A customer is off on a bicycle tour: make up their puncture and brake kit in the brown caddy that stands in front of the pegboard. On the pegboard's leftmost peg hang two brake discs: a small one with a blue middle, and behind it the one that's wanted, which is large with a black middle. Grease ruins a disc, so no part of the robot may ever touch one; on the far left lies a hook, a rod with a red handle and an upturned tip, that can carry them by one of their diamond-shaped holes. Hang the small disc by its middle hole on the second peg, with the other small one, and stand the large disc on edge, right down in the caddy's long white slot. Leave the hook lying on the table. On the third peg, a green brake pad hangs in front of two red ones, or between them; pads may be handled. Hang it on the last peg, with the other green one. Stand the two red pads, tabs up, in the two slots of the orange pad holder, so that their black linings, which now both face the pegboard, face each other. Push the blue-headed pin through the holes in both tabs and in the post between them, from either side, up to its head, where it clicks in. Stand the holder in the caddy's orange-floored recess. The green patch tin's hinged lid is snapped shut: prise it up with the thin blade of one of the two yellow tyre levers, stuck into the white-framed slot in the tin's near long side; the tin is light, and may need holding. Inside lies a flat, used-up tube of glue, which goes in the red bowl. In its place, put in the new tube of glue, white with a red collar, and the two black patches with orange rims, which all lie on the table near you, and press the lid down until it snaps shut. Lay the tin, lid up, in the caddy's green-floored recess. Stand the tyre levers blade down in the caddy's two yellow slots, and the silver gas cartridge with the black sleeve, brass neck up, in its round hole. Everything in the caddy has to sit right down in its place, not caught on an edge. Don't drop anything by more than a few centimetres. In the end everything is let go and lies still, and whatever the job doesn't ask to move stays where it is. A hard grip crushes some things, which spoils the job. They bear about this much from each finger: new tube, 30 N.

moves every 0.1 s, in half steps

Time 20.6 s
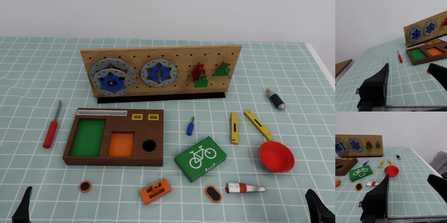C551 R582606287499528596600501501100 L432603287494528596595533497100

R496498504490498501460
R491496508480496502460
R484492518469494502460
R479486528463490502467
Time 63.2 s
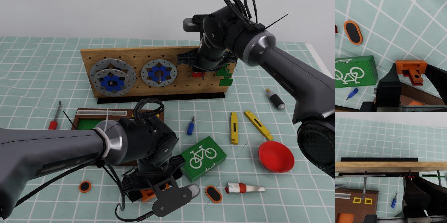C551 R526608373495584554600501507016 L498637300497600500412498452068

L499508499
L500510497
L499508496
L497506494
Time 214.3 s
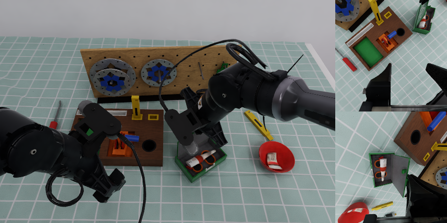C551 R522619328479594526447467578002 L475611299525593527575500434087

R536514447
R533524445
R530532444501502501500
R527534447
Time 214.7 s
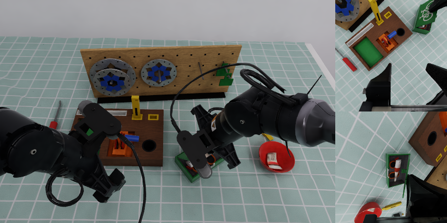C551 R527623319479595525447467578002 L475611299525593527575500434087

R521530455
R518526464
R511520479
R506518489
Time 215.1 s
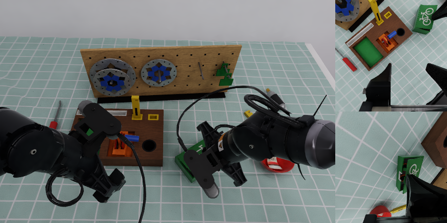C551 R530628313479594525447467578002 L475611299525593527575500434087

R503520494
R502524496
R502520496
R503522494
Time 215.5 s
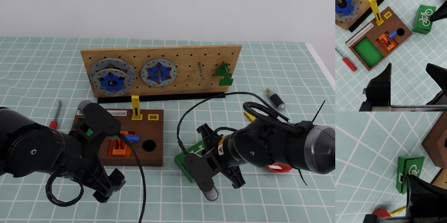C551 R530629313477593528448464577002 L475611299525593527575500434087

R506528489
R508534488
R512536486493500496500
R513540482492500494500
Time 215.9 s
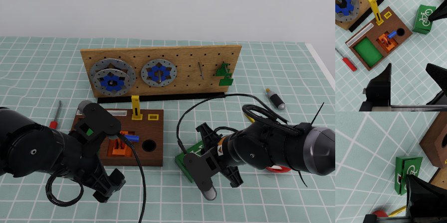C551 R529630314475592530449461576002 L475611299525593527575500434087

R515546478490500493500
R516548477490500493500
R518546475490502493500
R521546472489502491500
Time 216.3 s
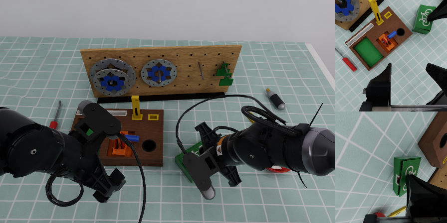C551 R528630315474591532449459575002 L475611299525593527575500434087

R522546471488502490500
R524544473486502488500
R524546473485502490500
R524546473485502490500
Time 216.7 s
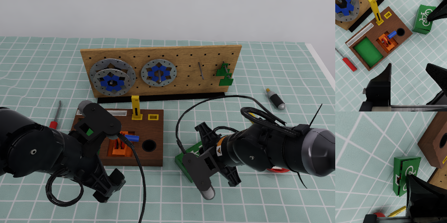C551 R528630315474591533449458575002 L475611299525593527575500434087

R522544471486502491500
R519544471486500491500
R521522472486502491500
R519498474488502492500
R519482474483504491500
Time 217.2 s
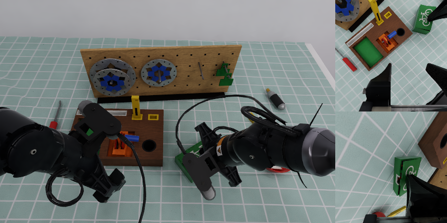C551 R529630314475592531448461576002 L475611299525593527575500434087

R519470474481502488500
R512466486477502484500
R504466499475502482500
R500476506470502479500
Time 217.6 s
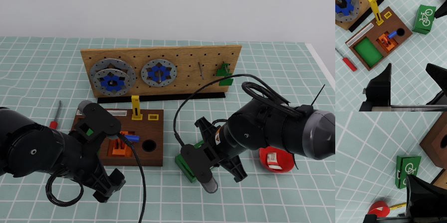C551 R529624313484597519445475580002 L475611299525593527575500434087

R503490503464502476500
R504498499464502476500
R507498496467502479500
R507500493478502488500
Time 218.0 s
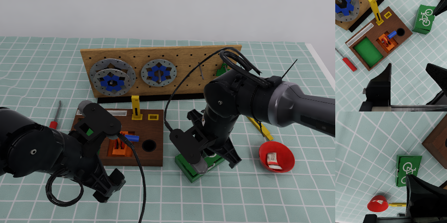C551 R529623315496600503444495583002 L475611299525593527575500434087

R507500493488502492500
R506512495494502497500
R504522496
R504530496
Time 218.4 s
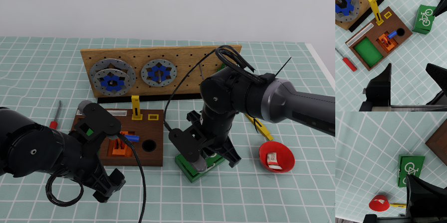C551 R529624314498600499444500583002 L475611299525593527575500434087

R504534493
R504534493
R504530493
R505534490
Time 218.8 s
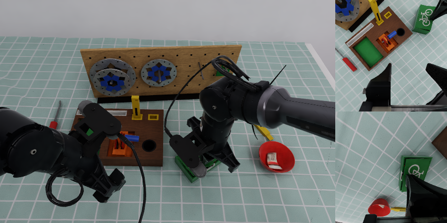C551 R530629314499600499444500583002 L475611299525593527575500434087

R503536489
R502528490
R502528490
R505528490
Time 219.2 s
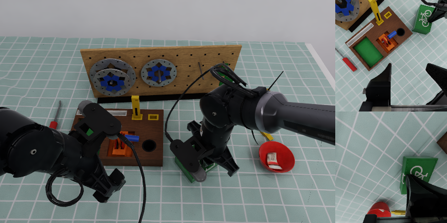C551 R530631313498600499444500583002 L475611299525593527575500434087

R503530489
R505532487
R505536487
R508542488
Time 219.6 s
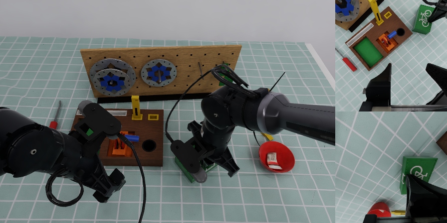C551 R530631313497600501444498583002 L475611299525593527575500434087

R506546486
R506544486
R508544488494502497500
R508544488494502497500
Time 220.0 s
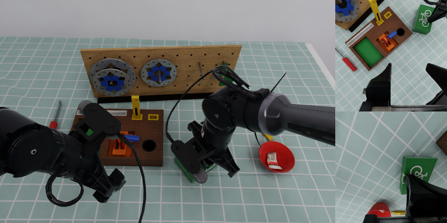C551 R530631313497600501444497583003 L475611299525593527575500434087

R508544488494502497500
R508544488494502497500
R508544488494502497500
R506544486494502497500
R506544486494502497500
R509518489
R512494492
R514474492496504496500
R517452495496508496500
R521454502496518498500
R525464509497528503500
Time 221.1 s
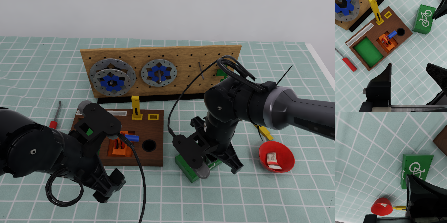C551 R532627313498600499447500585003 L475611299525593527575500434087

R533482518497538503534
R537492525498546504534
R540496531498550504520
R540500534498552504500
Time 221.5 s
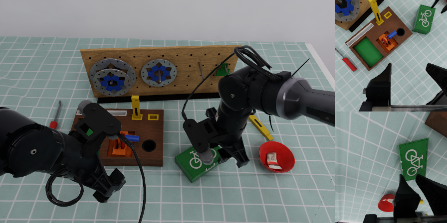C551 R537625318497600500468499595036 L475611299525593527575500434087

R540502534498552504500
R538506532498552504500
R538506532498552504500 L524506508499506501500
R537506534500552506500 L547512519496512501500
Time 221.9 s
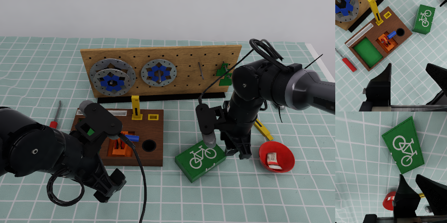C551 R544626323496600501494499600036 L476612299525593526574499433087

R534506534500548506500 L570520528494516503500
R531504531501544504500 L581524531496516504500
R527504526501538504500 L580526530497516503500
R525504526501536504500 L580526530499514501500
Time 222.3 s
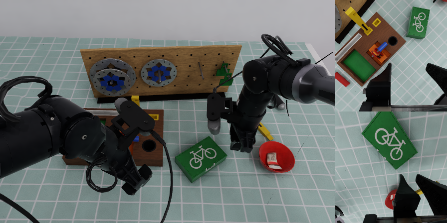C551 R549627327496600502516499599036 L488616304525594521568498427087

R526504528501536504500 L580528533499514501500
R524504529503536506500 L578528531501512501500
R526502528503536506500 L578528531501512501500
R524502529503536506500 L581528531503510500500
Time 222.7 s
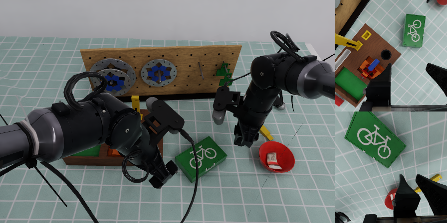C551 R553628331495600503534499594036 L500620309526595518563498423087

R524504529503536506500 L578528531503510500500
R526504531503536506500 L580530530504510499500
R529504531503538506500 L580528530506510497500
R526502531503536506500 L578528528506508497500
